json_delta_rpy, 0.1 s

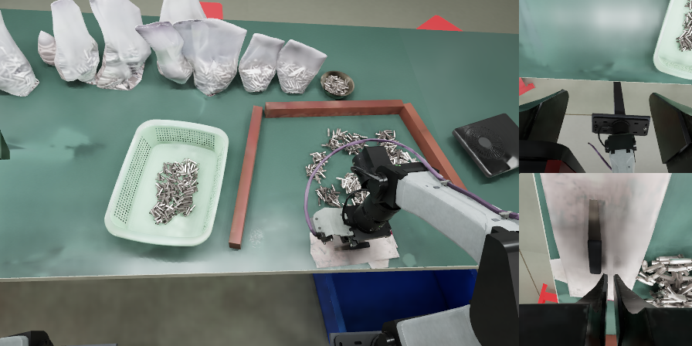R 236 -310 30, -6 5 -100, 99 16 -5, 6. L 271 356 317, 46 2 -89, 1 -100 -1, 87. Camera 2 3 736, 48 -10 -87, -5 -99 9

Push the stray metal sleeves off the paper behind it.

{"right": {"position": {"x": -0.2, "y": 0.3, "z": -2.6}, "rotation": {"roll": -0.1, "pitch": 0.2, "yaw": -0.1}}}
